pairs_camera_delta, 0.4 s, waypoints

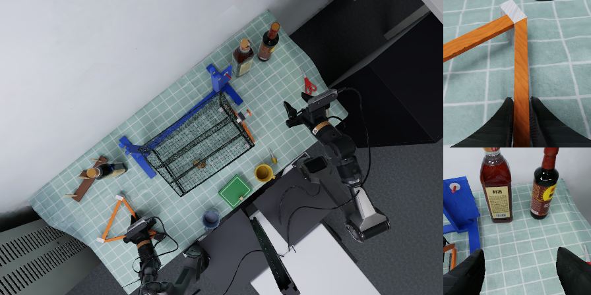R 241 -153 804, -36 -70 62, 89 -45 2, 59. L -364 294 1040, -48 -59 65, 82 -56 9, 12. Camera 1085, 0 -4 -100

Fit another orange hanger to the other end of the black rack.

R: position x=+0 y=+0 z=+0 rotation rx=-0.2 ry=-0.2 rz=-0.1 grip=+1 | L: position x=-2 y=-3 z=-2 rotation rx=+0.5 ry=-0.2 rz=+0.7 grip=-12
